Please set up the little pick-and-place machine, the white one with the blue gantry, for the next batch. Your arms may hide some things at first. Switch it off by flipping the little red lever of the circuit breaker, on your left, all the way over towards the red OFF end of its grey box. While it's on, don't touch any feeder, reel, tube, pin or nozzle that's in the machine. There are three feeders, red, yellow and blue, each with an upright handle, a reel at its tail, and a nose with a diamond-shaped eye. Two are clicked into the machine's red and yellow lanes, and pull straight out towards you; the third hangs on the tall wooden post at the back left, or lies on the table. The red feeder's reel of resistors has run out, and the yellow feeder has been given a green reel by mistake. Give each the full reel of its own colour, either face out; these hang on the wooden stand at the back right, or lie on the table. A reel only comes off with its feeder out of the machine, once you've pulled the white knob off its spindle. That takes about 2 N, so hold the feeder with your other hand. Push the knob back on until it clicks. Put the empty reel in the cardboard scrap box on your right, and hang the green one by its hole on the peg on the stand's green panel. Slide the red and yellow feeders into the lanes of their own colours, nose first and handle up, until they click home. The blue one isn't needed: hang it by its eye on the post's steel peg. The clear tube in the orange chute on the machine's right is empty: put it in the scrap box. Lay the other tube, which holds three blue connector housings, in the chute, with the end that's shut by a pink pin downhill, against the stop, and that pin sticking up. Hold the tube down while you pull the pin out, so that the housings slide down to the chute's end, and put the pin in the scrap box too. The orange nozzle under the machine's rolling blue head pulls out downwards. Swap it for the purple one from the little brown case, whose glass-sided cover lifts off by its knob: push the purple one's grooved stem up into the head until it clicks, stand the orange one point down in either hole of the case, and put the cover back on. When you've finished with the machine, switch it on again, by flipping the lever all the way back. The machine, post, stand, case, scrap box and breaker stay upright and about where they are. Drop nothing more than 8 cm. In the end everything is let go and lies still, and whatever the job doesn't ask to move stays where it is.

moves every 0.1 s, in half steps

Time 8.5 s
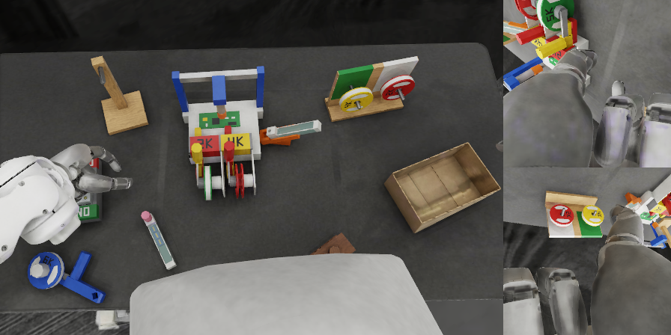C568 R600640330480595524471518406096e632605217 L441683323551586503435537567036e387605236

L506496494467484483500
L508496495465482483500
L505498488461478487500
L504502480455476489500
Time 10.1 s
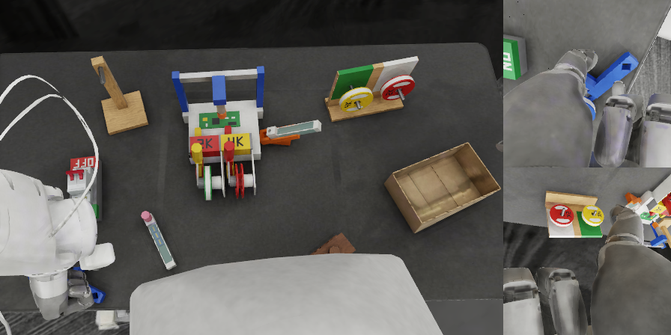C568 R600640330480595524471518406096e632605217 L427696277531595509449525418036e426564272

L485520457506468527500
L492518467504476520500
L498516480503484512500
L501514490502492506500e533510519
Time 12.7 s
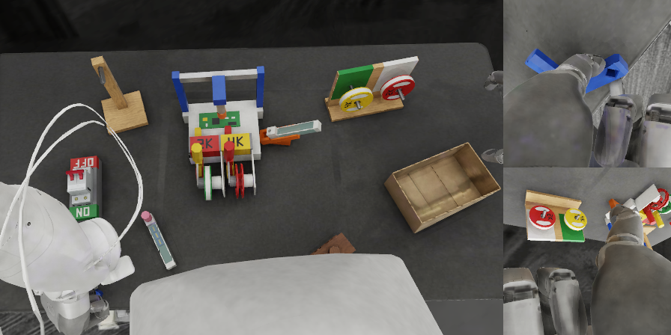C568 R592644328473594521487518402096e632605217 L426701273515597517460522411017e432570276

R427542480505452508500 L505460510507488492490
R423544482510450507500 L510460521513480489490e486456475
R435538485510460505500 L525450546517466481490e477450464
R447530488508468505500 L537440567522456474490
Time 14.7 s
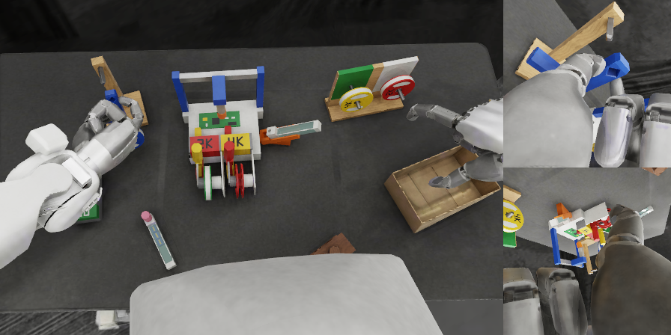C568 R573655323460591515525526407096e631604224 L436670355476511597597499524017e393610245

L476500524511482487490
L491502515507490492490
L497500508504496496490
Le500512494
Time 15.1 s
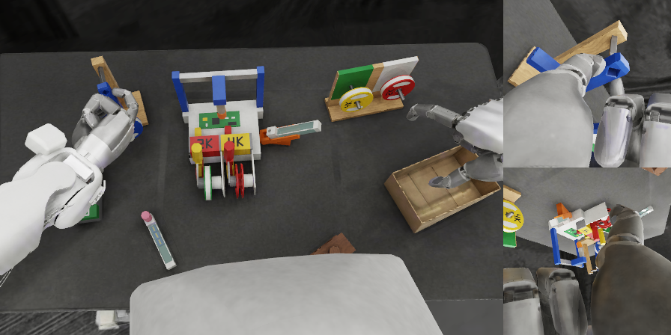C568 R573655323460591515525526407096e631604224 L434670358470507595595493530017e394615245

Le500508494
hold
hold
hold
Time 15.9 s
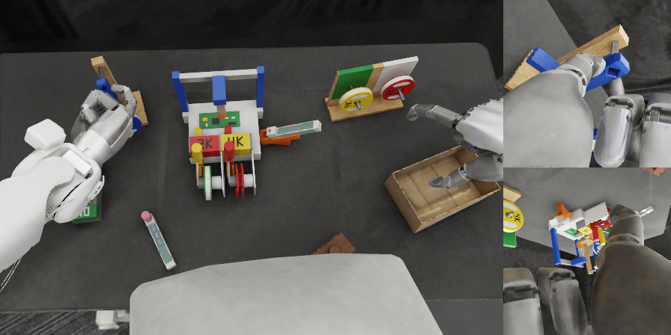C568 R573655323460591515525526407096e631604224 L433670361471507595595493530017e396618246

L497500516e509530493
L495508512
L497502514
L497500512
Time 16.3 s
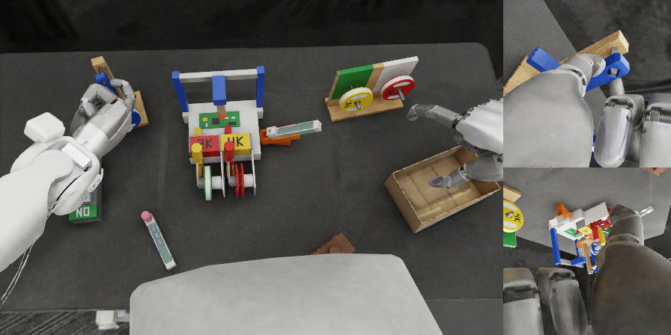C568 R573655323460591515525526407096e631604224 L432671364471507595595493530017e397621246

L500500506e507518492
Le505518490
L500504498
hold
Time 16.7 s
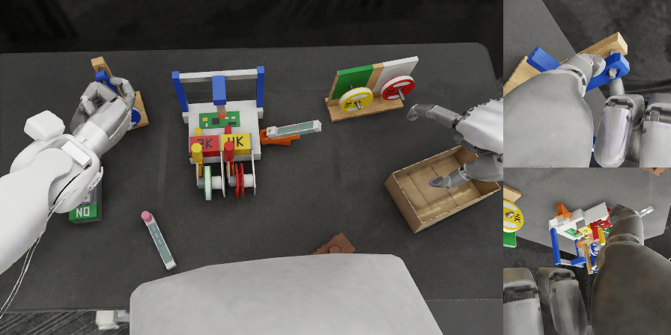C568 R573655323460591515525526407096e631604224 L432671365471507595595493530017e398624245

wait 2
L498502504
L495502510
L497500510
L500502506e509522493
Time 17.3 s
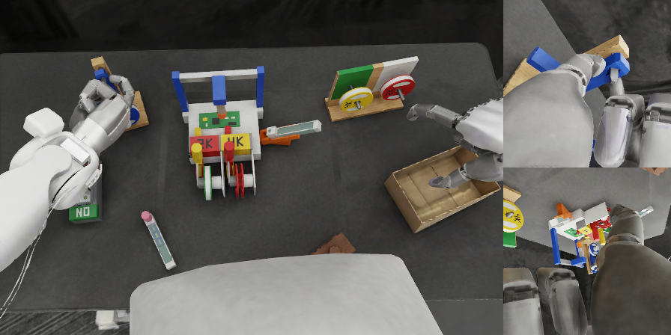C568 R573655323460591515525526407096e631604224 L431671366471507595595493530017e399624246

L500502502500500498521e507522490
L500508498498500498521
L500500500500500500513
hold
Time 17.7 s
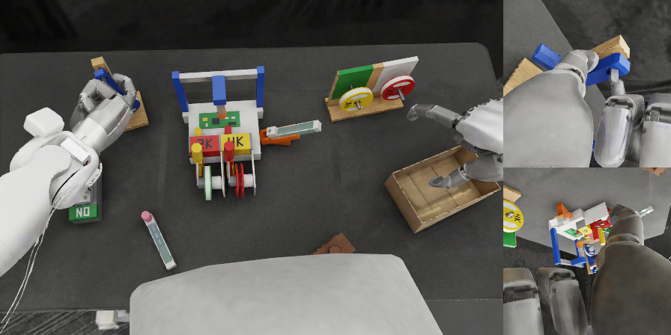C568 R573655323460591515525526407096e631604224 L432671366471507595595492530033e400627245

hold
hold
hold
hold
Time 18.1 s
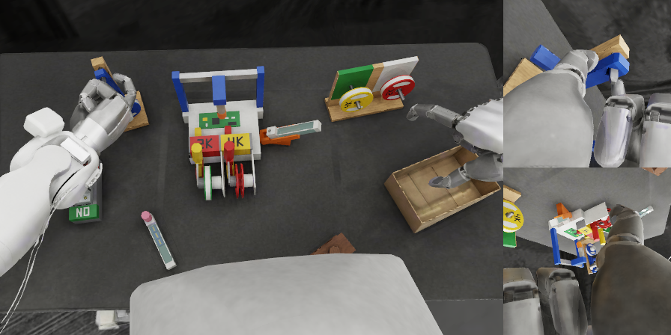C568 R573655323460591515525526407096e631604224 L432671366471507595595492530033e400627245

hold
hold
hold
hold
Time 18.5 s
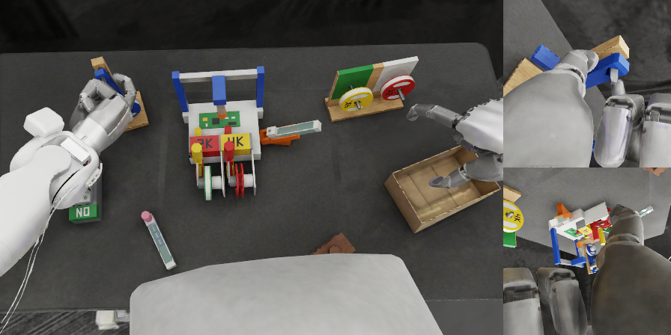C568 R573655323460591515525526407096e631604224 L432671366471507595595492530033e400627245

hold
hold
hold
hold
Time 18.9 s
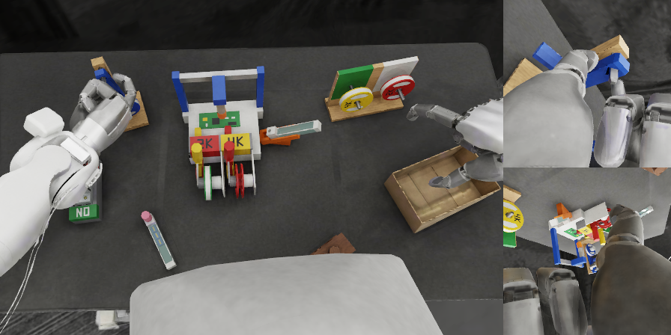C568 R573655323460591515525526407096e631604224 L432671366471507595595492530033e400627245

hold
hold
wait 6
R489500509 L505500486
R477502516 L508498473
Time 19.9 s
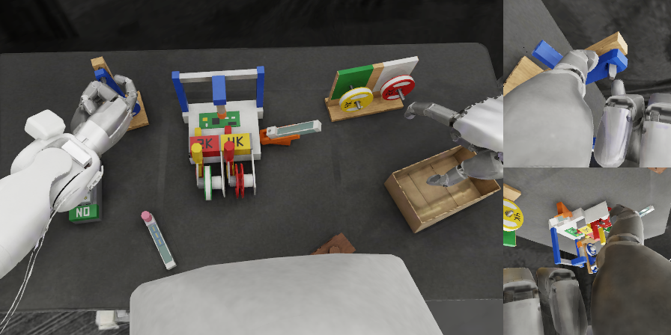C568 R572655324460591515525526407096e631604225 L432671365471506595595492529033e399626244

R452502530496502498500 L507500466
R435504543494502498500 L509500467e488508469
R411506557494502500488 L508500473503504512500e494510473
R395508568492504499488 L510506479506510523500
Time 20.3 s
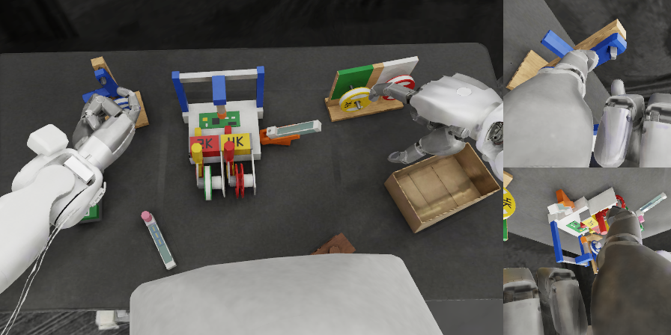C568 R556656335461591512523522405087e625602243 L435671358473503596596498527033e397627239

R386510570490504497474 L518506479515514535500
R384512569490506497479 L530506476522520548500
R382512569488506497473 L536508477528526556500
R383514567488506497480 L538510479534528559500
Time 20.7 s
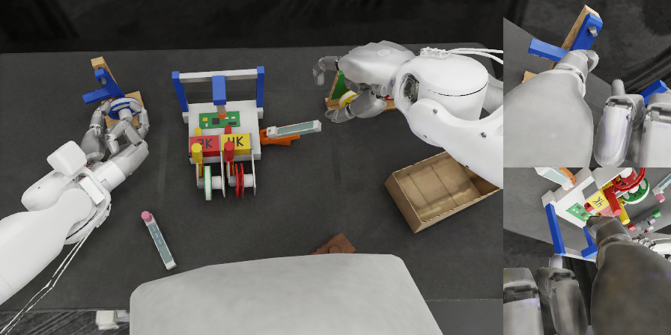C568 R531658351464593506518514403044e609600266 L441673353493478597594532514033e396626239

R385514565488508497484 L538510479536530559500
R389514566488510497491 L538508481538532557500
R399512559490508499500 L533508484540532555500
R412512549490506499500 L533508486540534553500
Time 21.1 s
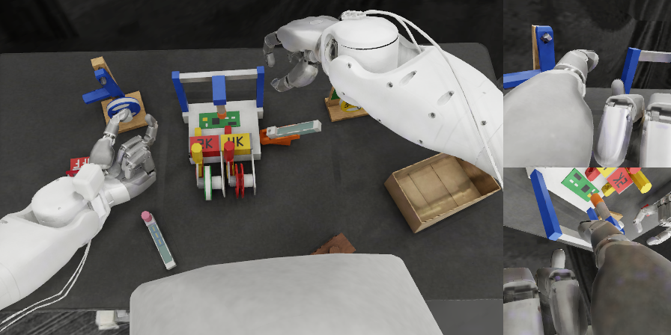C568 R510661365465594501511505401031e586602281 L449675349532455584574567508033e398626242

R429512539492506499500 L531506486540536553500
R440514528494506500500 L529506486542536553500
R463516517494504498500 L527506490542536551500
R475516506 L527504492542536549500
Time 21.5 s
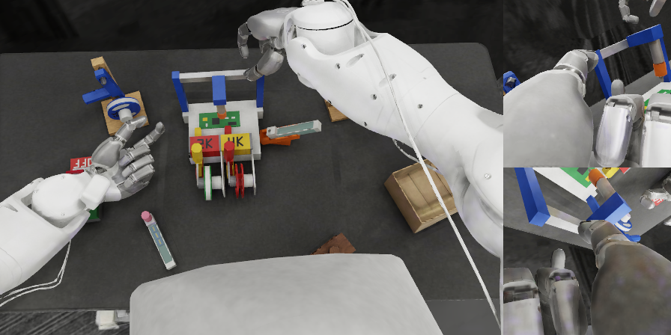C568 R500664371466594499507501400031e571604285 L454676346567453558548586515033e400626246

R490508501 L525502492542538549500
L521502492542538549500
L521500492544538550500
L521500494545540548500
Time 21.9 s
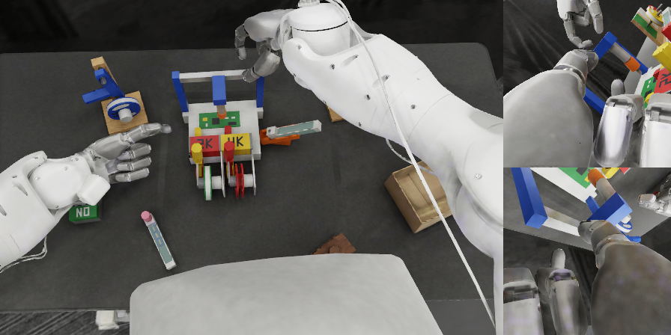C568 R498665371466594498507500400031e569605285 L460677343596475515517591538033e403623254

L521500494545540548500
L521500494545540548500
L518498495545540546500
L518498495545540546500
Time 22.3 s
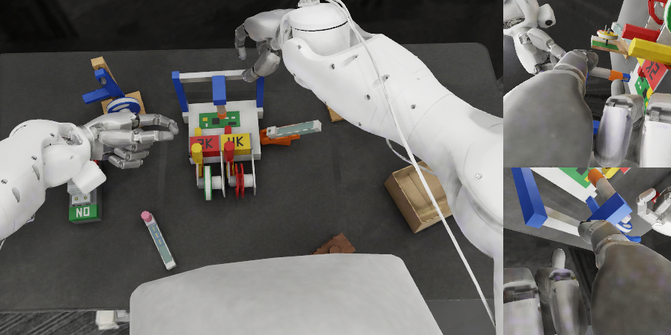C568 R498665371466594498507501400031e569605285 L464678342597513481502576564033e406618259

L516498495545540546500
L516498495547540546500
L516498495547540544500
L516498495547540544500
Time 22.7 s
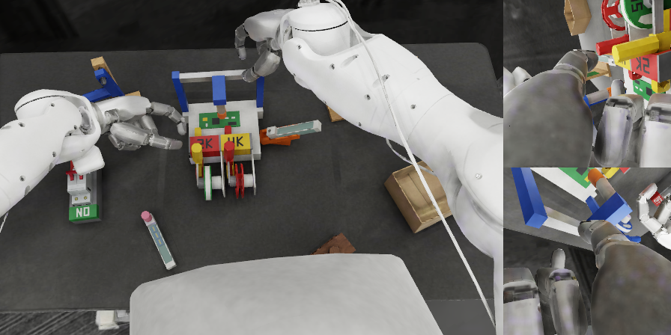C568 R498665371466594498507501400031e569605285 L467679340577554466504550587033e406612263

L516498495547542544500
L516498495547544542500
L516500497545544542500
L516500495545544542500
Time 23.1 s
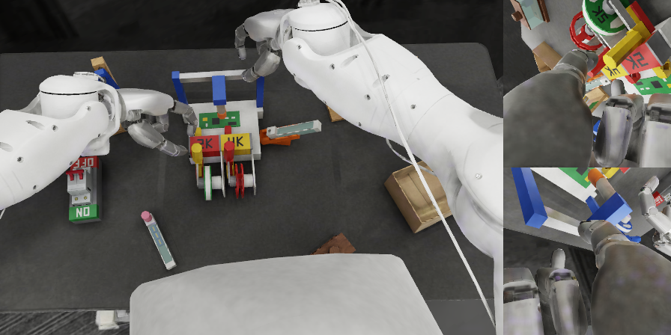C568 R498665371466594498507501400031e569605285 L471679338541586471523521595033e406605265

L516500495545546540500
L514504497543546539500
L514506499538542533500
L512506499532538529500
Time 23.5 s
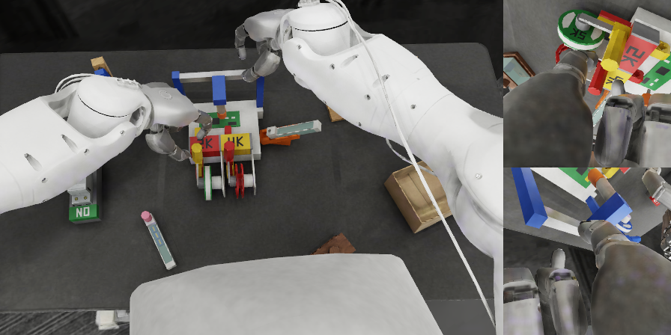C568 R498665371466594498507501400031e569605285 L474681338508599491551503586033e408599267

L508506499526532524500
L506508500521526520500
L504508500513518513500
L504504500508510507500
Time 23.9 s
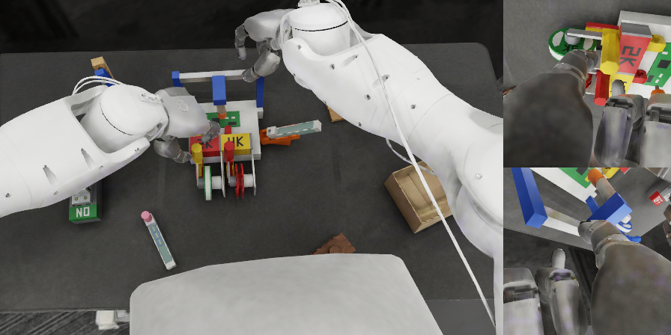C568 R498665371466594498507501400031e569605285 L475682337495600504565500576033e409597269

L502502500504504502500
hold
hold
hold
R496512502 L500514502500500504500
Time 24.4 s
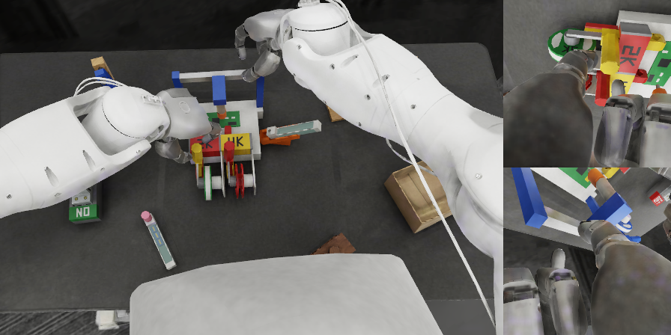C568 R498665371466594498507501400031e569605285 L475682337494600505566500575033e409597269

R492524503 L500528504499500508500
R488530499 L500534504
R488530499 L498534502
R488526499 L498530500
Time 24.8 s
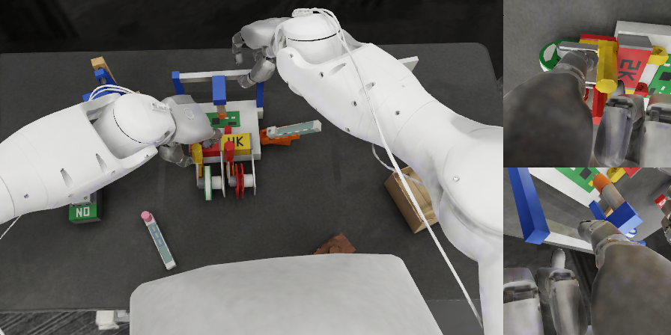C568 R496671372466594498507501400031e566608285 L474690338491599505566502575033e412600271

R490522497 L498524502
R494512498500500500470 L500512502500500500474
R498504500500500500470 L500504500500500500474
R500500500500500500492 L500500500500500500493
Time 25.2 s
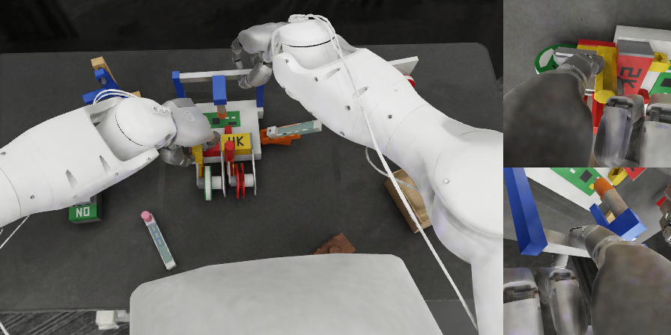C568 R496673371466594498507501400010e564610285 L474692338491599505566502575017e413601271

R498500500500500500492 L500500500500500500494
R498500500500500500492 L500500500500500500494
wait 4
R498502500
hold
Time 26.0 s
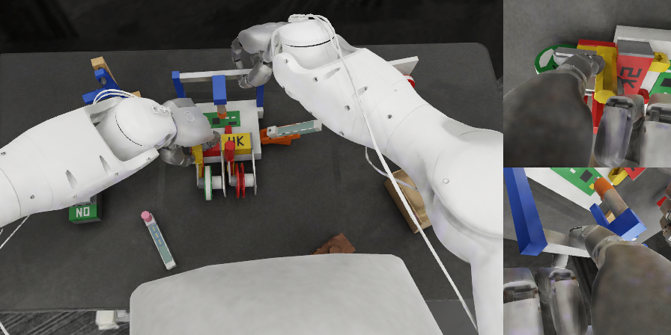C568 R496673371466594498507501400010e564610285 L474692338491599505566502575017e413601271

L500500494
L501500488
L501502482
L502502480
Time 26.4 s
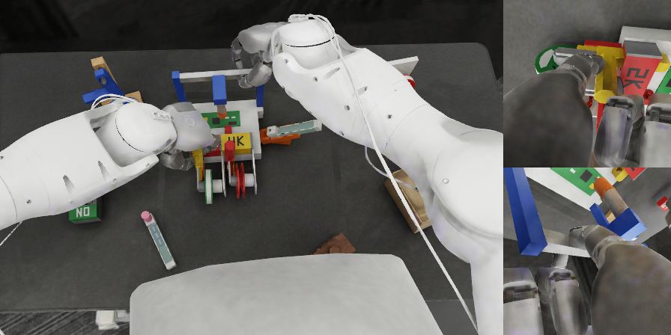C568 R496673371466594498507501400010e564610285 L474692336491599506566502575017e411601270

L500500468
L501500458
L502500452
L502500448
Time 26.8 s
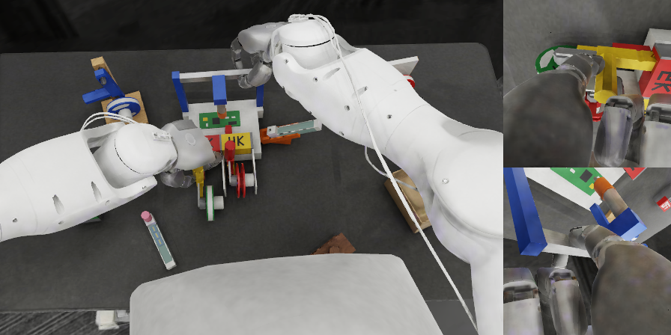C568 R496673372466594498507501400010e564610285 L475692326491599505566502575017e408600267

L501500460
L500500474
L499500488
hold
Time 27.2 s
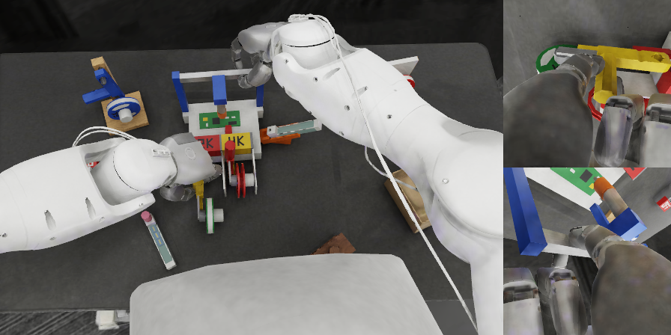C568 R496673372466594498507501400010e564610285 L475692321491599505566502575017e405599265

hold
hold
R500502498500500500522 L500486496
R500502498500500500522 L501474492
R504488498498500500515 L505462488501498490490
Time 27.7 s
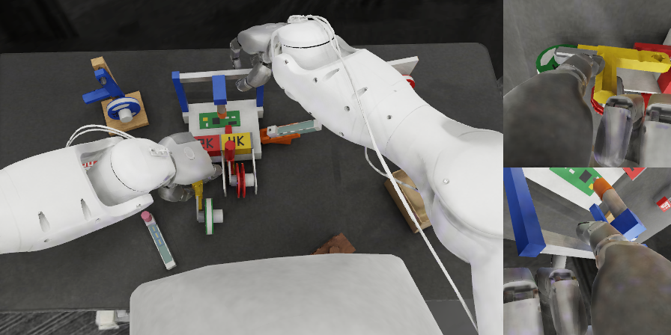C568 R495673371466594498507501400025e564610285 L475690320490599505566502575017e404598264

R510472501 L509454487504496480490
R514466503 L521448482505492464490
R514466501 L534446477508488450490
R515470485499496508500 L542446471509488440490
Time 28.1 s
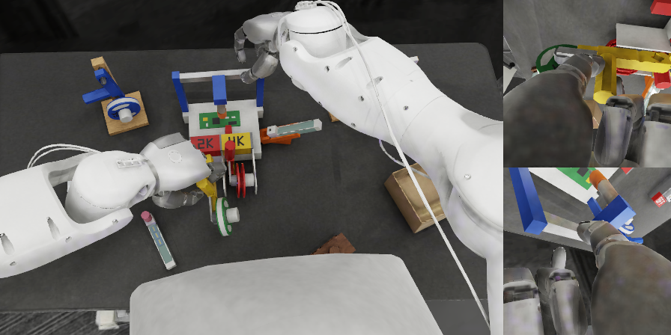C568 R498666371465594497508500400027e570606285 L482677315522597511558478579017e396598254

R516476471497494516500 L548444470509488434490
R524478444494490528500 L546452473508490442490
R526476418493486538500 L542460479508490450490
R538478399493486540507 L535468483505492460490
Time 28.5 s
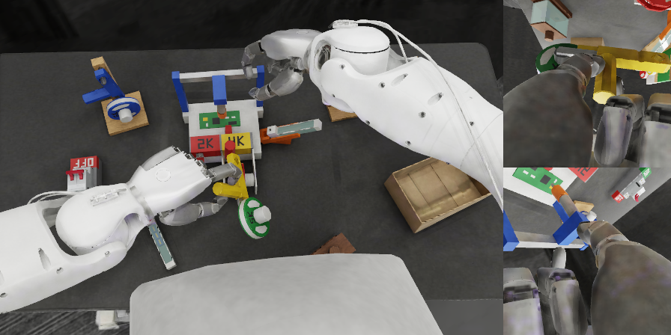C568 R502661356445583489517498401029e589606279 L492667310559579519537453580017e393602249

R535480380493482544507 L529474486504496468490
R537482378495482540507 L523480492504498478490
R536484374497484536505 L517484493503498486490
R535484378500488530500 L508490497502498494490
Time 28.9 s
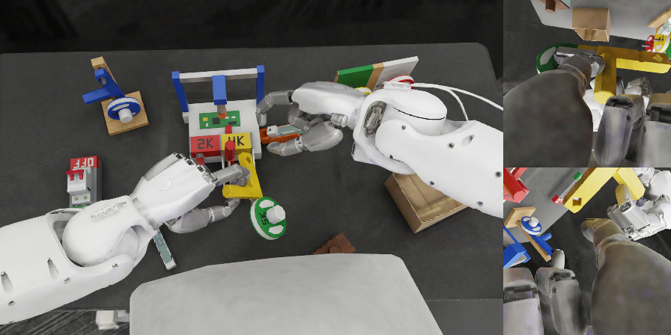C568 R509657328426563478530502405036e610610264 L496663308569569523528446579017e393604249

R537484382500490526500
R532484398502492520500
R529488412503496514500
R521492429503496510500
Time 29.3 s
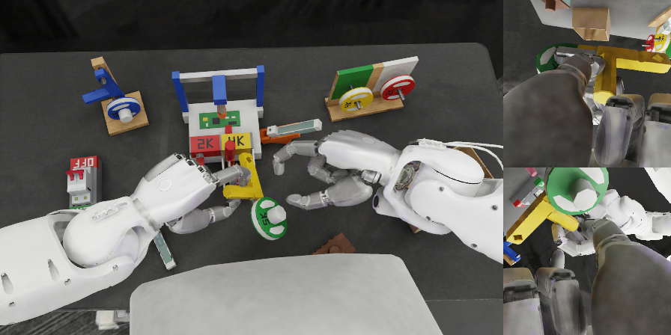C568 R515654307419553474535509407036e622610250 L496663308569569523528446579017e393604249

R516496445504498506500
R507500464
R500504480502500504500
R499504490
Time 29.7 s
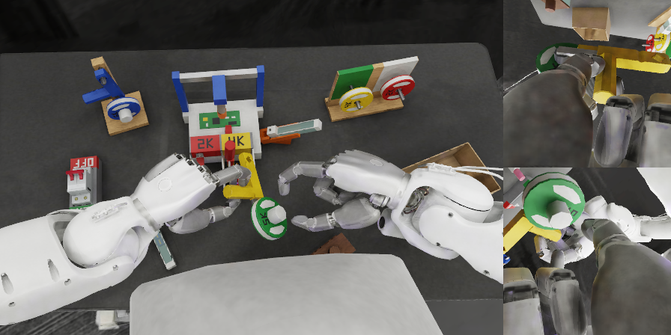C568 R516654300417550475535511407036e624610245 L496663308569569523528446579017e393604249

R500502496
hold
hold
R494510498502496504500
R488522497501492510500
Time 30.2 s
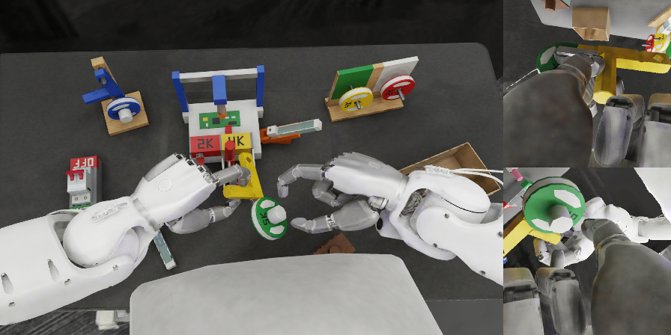C568 R516656299416548474537513408036e624611246 L496663308569569523528446579017e393604249

R482524497501494508500
R480524496
R482520495
R484516495
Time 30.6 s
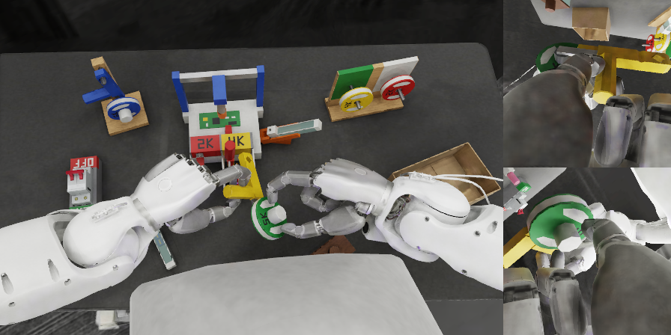C568 R512660298416546472538514409037e621614250 L496663308569569523528446579017e393604249

R492508497500500500472
R498502500500500500472
R500500502500500500490
R500500500500500500490
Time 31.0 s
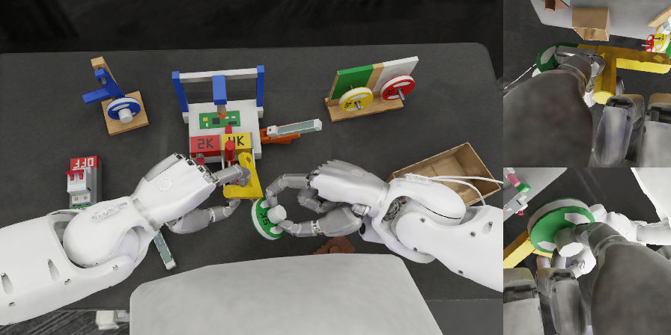C568 R511661298416546472538514409022e621614250 L496663308569569523528446579017e393604249

R500500500500500500490
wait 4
R504496500
R510490503
R518482503
R522476506
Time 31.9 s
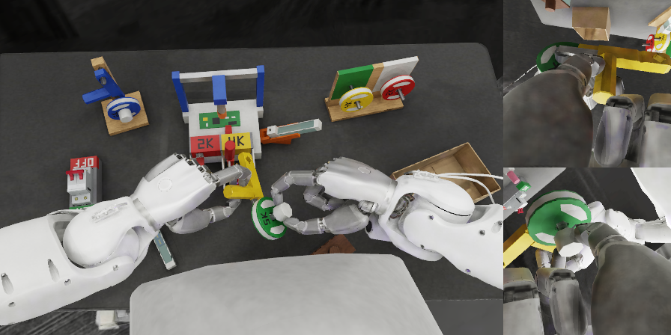C568 R514658299416546472538514409022e622613248 L496663308569569523528446579017e393604249

R520476506
R518478503
R512488503
R504498500
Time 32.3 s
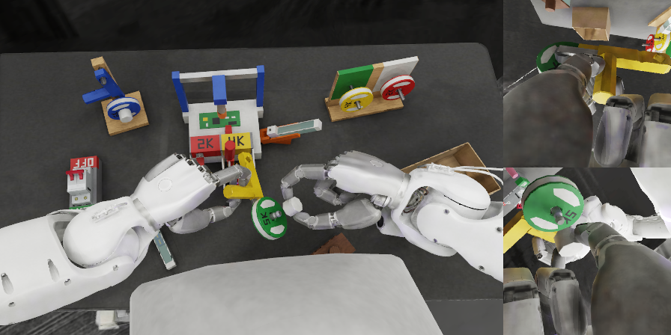C568 R517655300416546472538514409022e624611246 L496663308569569523528446579017e393604249

hold
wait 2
R508508507500500496490
R515518513501498492490
R522540522506496480490
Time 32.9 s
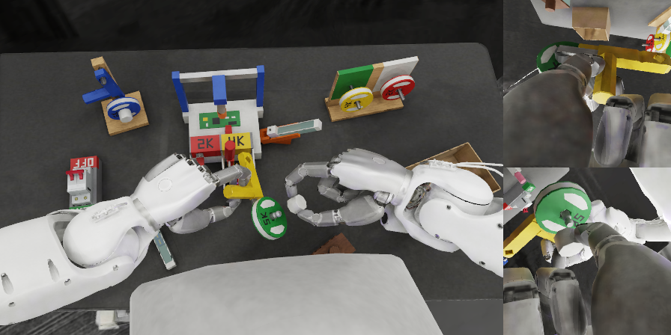C568 R519657301417549472539513409022e623611246 L496663308569569523528446579017e393604249

R528558528508496469490
R526584532511494455490
R522608532516492447490
R518610529518490449490
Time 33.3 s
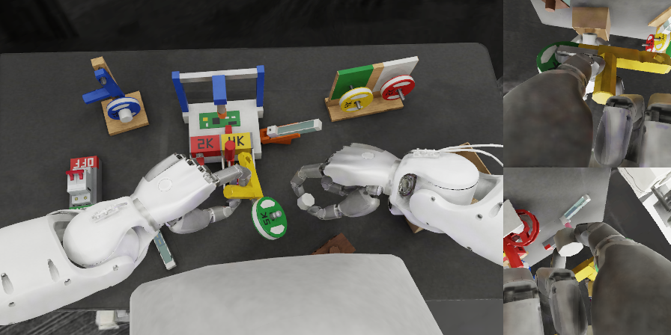C568 R525679309443578476548507412022e619611254 L496663308569569523528446579017e393604249

R518608525516490451490
R515596519513492461490
R513582517510492469490
R507566509506494480490
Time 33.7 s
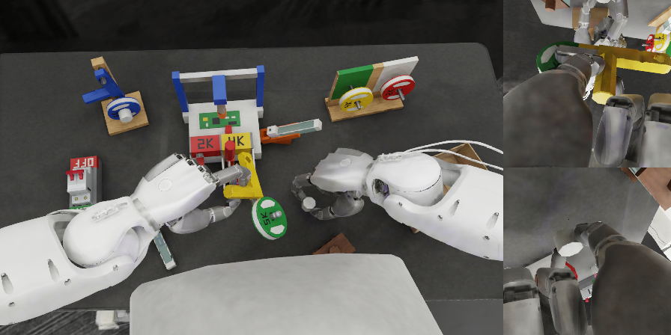C568 R529698313468593481554501416022e612613262 L496663308569569523528446579017e393604249

R502554502503496490490
R500540500
R498526500
R498518500
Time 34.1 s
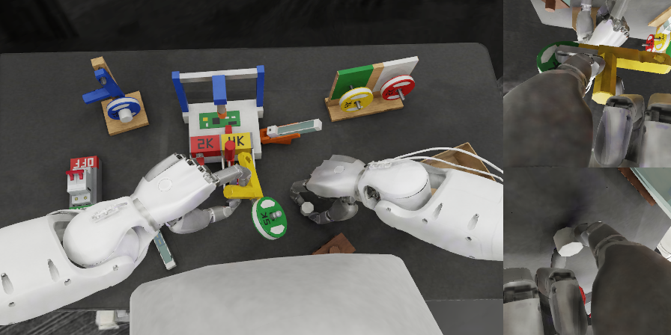C568 R529706313471594482555500416022e609616264 L496663308569569523528446579017e393604249

R498514500
R500508500500500500521
R500502498500500500521
R498500500500500500511
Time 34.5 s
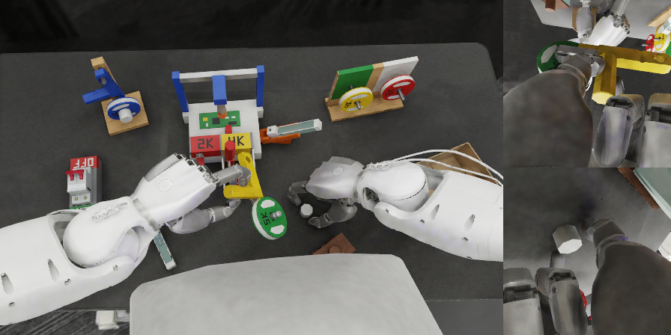C568 R529708313471594481555500416037e609616265 L496663308569569523528446579017e393604249

hold
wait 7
R504488502
R508474505
R512460507502498502500
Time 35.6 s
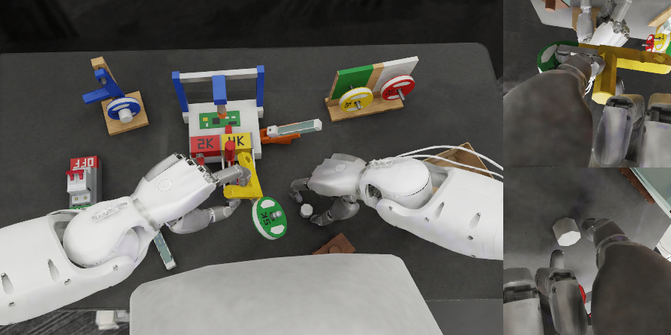C568 R530704314471594482555500417038e610615263 L496663308569569523528446579017e393604249

R515450507506498502500
R506438500519490509500
R495428492531484516500
R485408483541476521526
